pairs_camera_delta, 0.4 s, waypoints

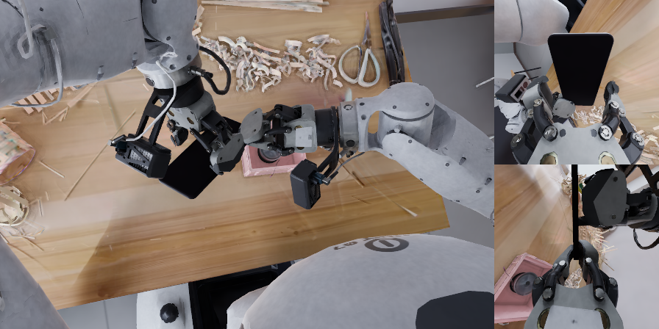R -5 -47 708, -99 8 14, -16 -67 -73, 10. L -62 -19 681, 20 67 71, -77 -33 54, 94. Camera 844, 16 -15 -97

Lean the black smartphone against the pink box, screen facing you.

R: position x=+0 y=+1 z=-2 rotation rx=+0.1 ry=-0.4 rz=-0.1 grip=-10 | L: position x=-2 y=-4 z=-3 rotation rx=+0.0 ry=+0.1 rz=+0.0 grip=+11
